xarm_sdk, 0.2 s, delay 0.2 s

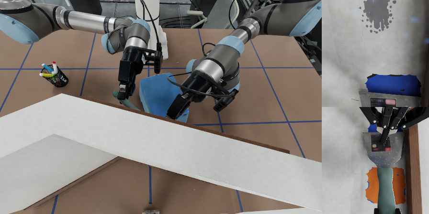R 610 -73 351, 98 -17 0, -1 0 100, 27. L 698 41 350, 69 -69 -21, 15 -15 98, 1. Camera 803 9 703, -41 7 -91, 6 100 5
right.set_servo_cartesian([610.5, -72.9, 351.0, 89.7, -0.1, 80.1])
right.set_gripper_position(257)
left.set_servo_cartesian([697.8, 41.2, 349.6, 102.4, -0.2, 45.2])
left.set_gripper_position(10)

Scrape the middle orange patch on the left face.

right.set_servo_cartesian([602.2, -104.5, 350.9, 89.8, -0.1, 80.1])
right.set_gripper_position(0)
left.set_servo_cartesian([688.3, 9.2, 349.9, 102.4, -0.2, 45.1])
left.set_gripper_position(12)
